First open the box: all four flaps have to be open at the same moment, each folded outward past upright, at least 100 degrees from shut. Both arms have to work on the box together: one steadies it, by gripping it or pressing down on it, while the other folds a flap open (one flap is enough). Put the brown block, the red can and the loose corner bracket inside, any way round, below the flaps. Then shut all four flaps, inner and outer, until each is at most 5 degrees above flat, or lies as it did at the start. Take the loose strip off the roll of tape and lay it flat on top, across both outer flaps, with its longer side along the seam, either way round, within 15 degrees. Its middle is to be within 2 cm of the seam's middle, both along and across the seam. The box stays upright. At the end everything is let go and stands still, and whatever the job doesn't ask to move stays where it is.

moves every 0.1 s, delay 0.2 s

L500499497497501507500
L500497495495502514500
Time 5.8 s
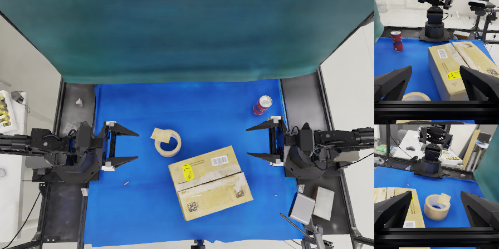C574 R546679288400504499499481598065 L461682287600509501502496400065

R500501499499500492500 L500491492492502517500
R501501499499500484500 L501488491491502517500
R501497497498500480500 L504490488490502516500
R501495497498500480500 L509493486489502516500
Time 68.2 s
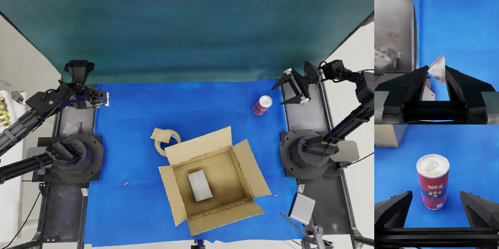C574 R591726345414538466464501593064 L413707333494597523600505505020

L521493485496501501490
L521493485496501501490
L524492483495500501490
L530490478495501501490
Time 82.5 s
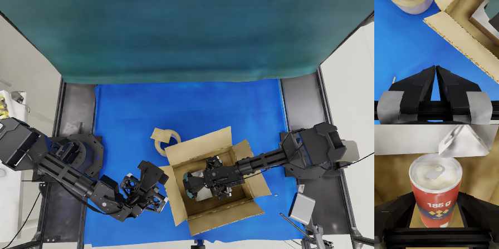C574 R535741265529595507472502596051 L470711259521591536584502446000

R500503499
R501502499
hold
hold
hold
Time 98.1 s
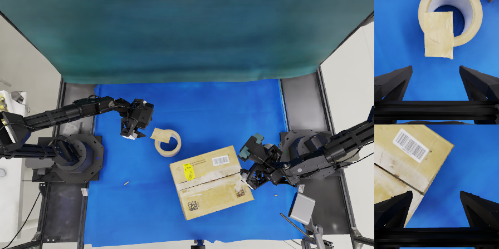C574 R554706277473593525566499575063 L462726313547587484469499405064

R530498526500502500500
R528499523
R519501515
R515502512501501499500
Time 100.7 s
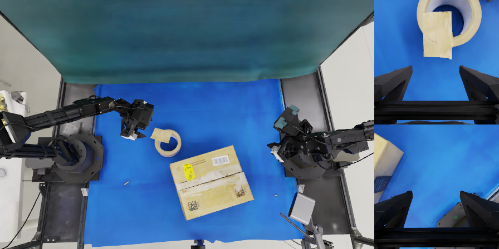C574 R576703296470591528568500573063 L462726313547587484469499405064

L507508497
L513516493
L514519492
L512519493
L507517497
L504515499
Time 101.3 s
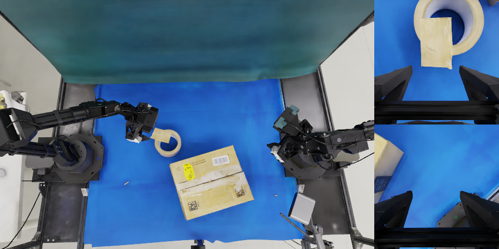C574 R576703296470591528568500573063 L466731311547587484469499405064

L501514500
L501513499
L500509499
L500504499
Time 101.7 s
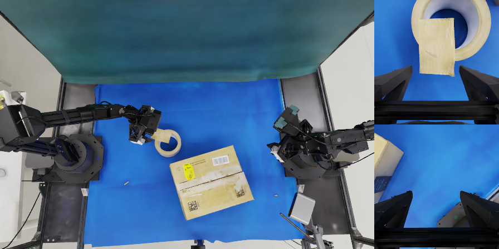C574 R576703296470591528568500573063 L467736310547587484469499405064

L500501500500500500468
L499501500500501500468
L499501500500501500481
L499500499500501500488
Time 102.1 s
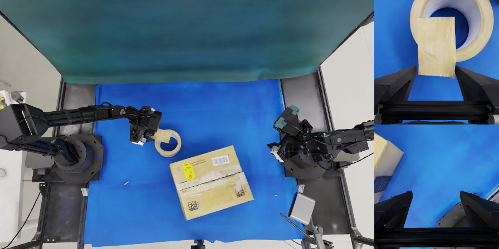C574 R576703296470591528568500573063 L467738310547587484470499405049

L499501500500500500488
L499501500500500500488
hold
hold
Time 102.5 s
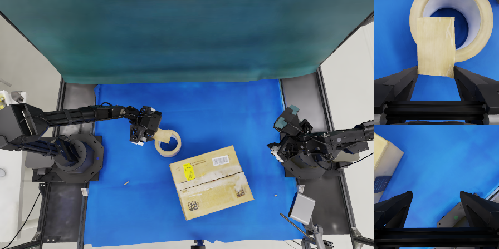C574 R576703296470591528568500573063 L467738310547587484469499405045

L499494500
L500486500
L500471501
L503456502
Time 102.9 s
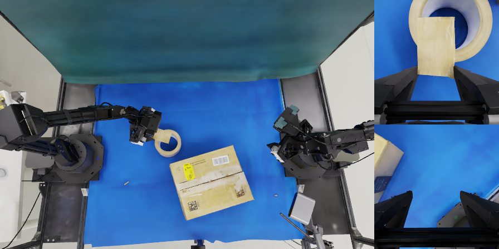C574 R576703296470591528568500573063 L467738310546587483469498405046

L506446504502500497490
L506443504502500497490
L506459504502500497490
L505476504502500497490
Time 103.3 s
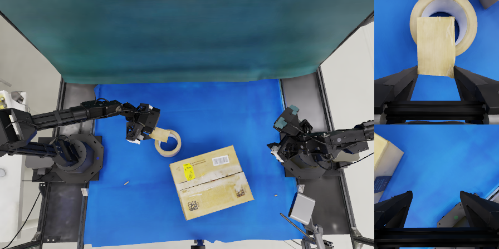C574 R576703296470591528568500573063 L466726309544588482469496405046

L505487504502500497490
L506488504501499497490
L506488503501499497490
L506489504502499496490
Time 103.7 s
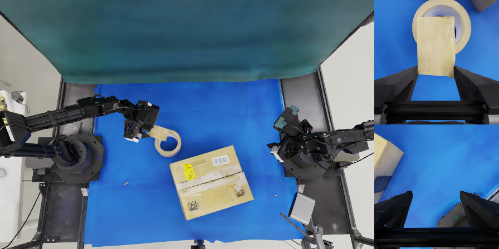C574 R576703296470591528568500573063 L466721309544588482468497405046

L504492503501499497490
L504495502
L502497501
L501498500
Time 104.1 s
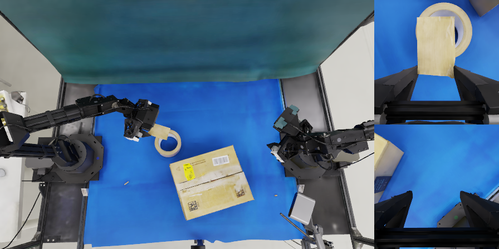C574 R576703296470591528568500573063 L467719310546587483468498405046

hold
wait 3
L511486491500496501490
L521471481501492501490
L528473472501493500490
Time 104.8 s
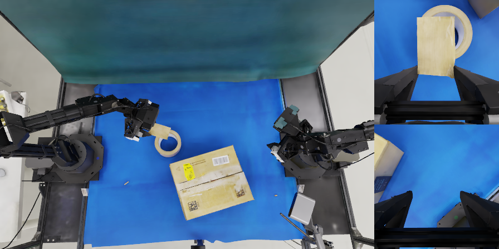C574 R576703296470591528568500573063 L468718310547587484470498405045

L529484469502494499490
L530492471502493499490
L530497472501493500490
L531498471501493501490
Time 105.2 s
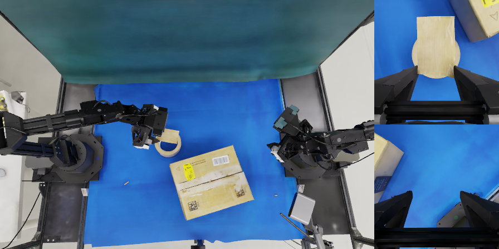C574 R576703296470591528568500573063 L477709301548587489482498402045

L531498472501493501490
L531500471502493501490
L530501471502493500490
L530502470502493500490
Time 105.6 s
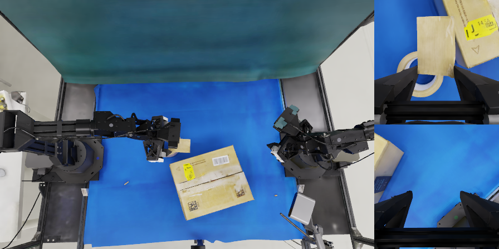C574 R576703296470591528568500573063 L486708292549587493492497400045

L530503470502493500490
L528504469502492501490
L527504468502492501490
L526504468502491501490
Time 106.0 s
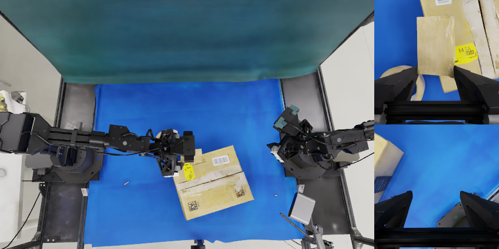C574 R576703296470591528568500573063 L498708280549587500505497400045

L526505468503490501490
L526504468503489501490
L522514472503491500490
L518526477504492500490
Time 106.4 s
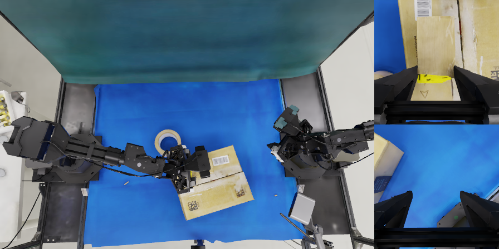C574 R576703296470591528568500573063 L507709268547588507519497402045

L513525486503494499490
L507522493503498499490
L504520498
L502515501
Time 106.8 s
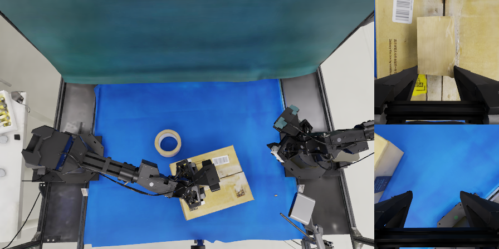C574 R576703296470591528568500573063 L512716261546588513529499404045

L499512502
L498507502502500501521
L497506502502500501521
L497506502502501501514
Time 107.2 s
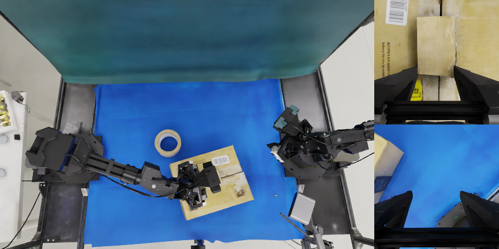C574 R576703296470591528568500573063 L514719260547587513530498405048

L497506502
L498504501
L499502501
L499502501
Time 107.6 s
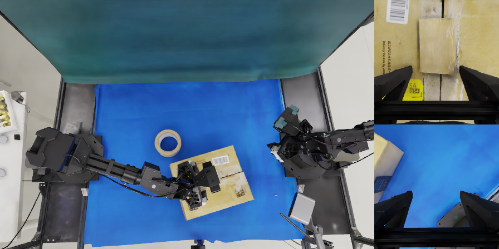C574 R576703296470591528568500573063 L513720260547587514530499404064

L499502500
hold
hold
hold
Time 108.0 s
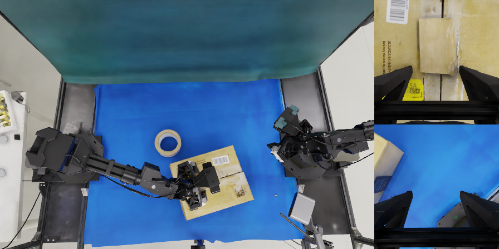C574 R576703296470591528568500573063 L513720260547587514529500404064

L498490501
L497478501
L484471504
L475465506
L472464506499500497500
L468468506
L465470506
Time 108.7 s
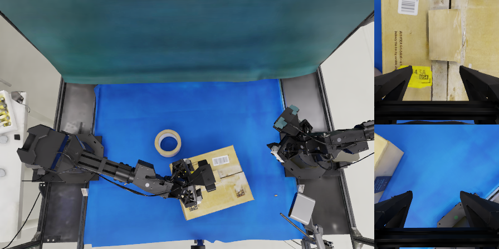C574 R576703296470591528568500573063 L507715262544588515530501405064

L466472506
L466473507
L466474507
L468476507
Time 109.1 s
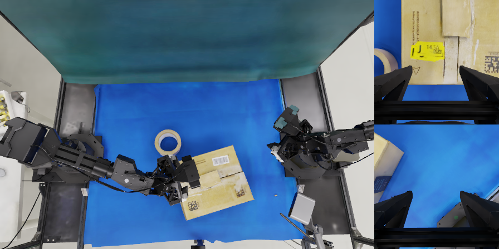C574 R576703296470591528568500573063 L495707265545588515530501404064

L478482504
L482485503
L483487503
L484487503
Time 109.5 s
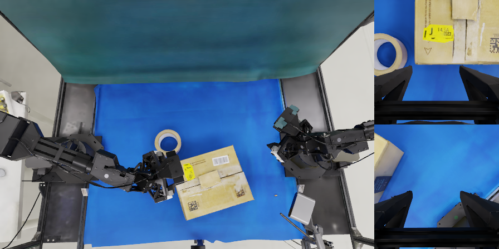C574 R576703296470591528568500573063 L486701267545588515530501405064

L486488502
L489490502
L490491501
L492492501
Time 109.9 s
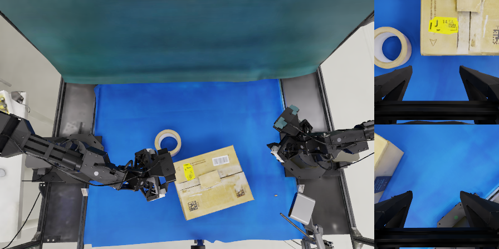C574 R576703296470591528568500573063 L481698268546588515530501405064

L492492501
L492492501
L493492500
L496494499
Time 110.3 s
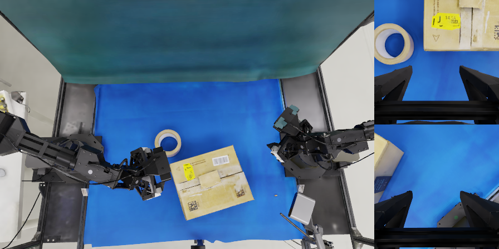C574 R576703296470591528568500573063 L478697268546588515530501405064

L499496499
L499497499
L499497499
L500496499
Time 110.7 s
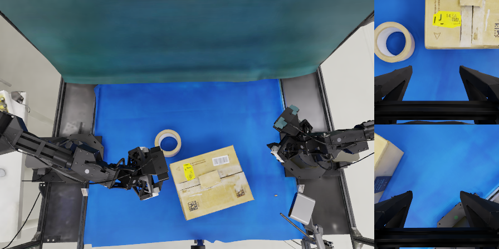C574 R576703296470591528568500573063 L477696268546588515530501405064

L500497500
L500498500
hold
hold
hold
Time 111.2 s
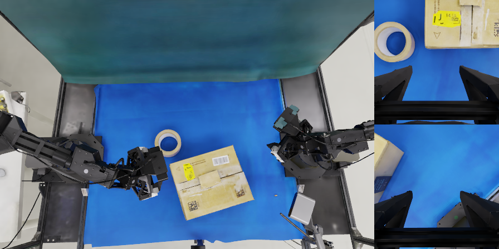C574 R576703296470591528568500573063 L476696268546588515529501404064

hold
hold
hold
hold
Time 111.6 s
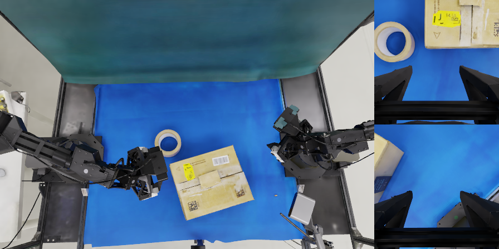C574 R576703296470591528568500573063 L476696268546588514529500404064

hold
hold
hold
hold
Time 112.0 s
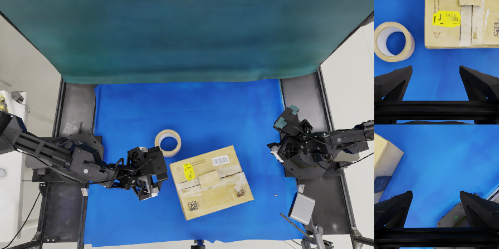C574 R576703296470591528568500573063 L476696268546588514529500404064

hold
hold
hold
hold
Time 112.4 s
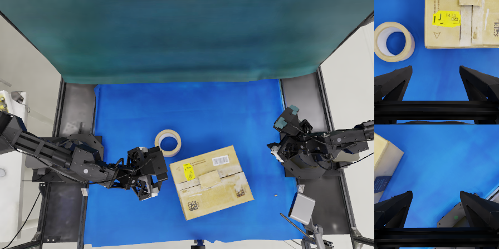C574 R576703296470591528568500573063 L476696268546588514529500404064

done
